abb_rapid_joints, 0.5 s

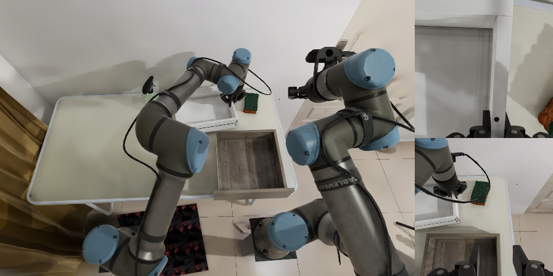R joints -74 -54 -110 -77 84 16, 373 -358 440, 51 1 -86, -2 -100 -3, 39. L joints -120 -142 -53 -79 92 -41, 637 -201 61, 0 6 -100, 19 -98 -6, 12. Camera -84 -40 1028, 48 -2 -88, -6 -100 -1
T_ROB_R: MoveAbsJ [-73.7,-53.5,-110.5,-77.3,83.7,16.1], vmax, fine, tool0;
T_ROB_R: g_MoveTo 39.3;
T_ROB_L: MoveAbsJ [-119.5,-142.3,-52.5,-78.5,92.4,-40.7], vmax, fine, tool0;
T_ROB_L: g_MoveTo 12.4;

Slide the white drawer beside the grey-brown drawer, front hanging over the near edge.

T_ROB_R: g_MoveTo 39.0;
T_ROB_L: MoveAbsJ [-118.0,-142.5,-52.1,-79.2,91.6,-53.1], vmax, fine, tool0;
T_ROB_L: g_MoveTo 0.1;
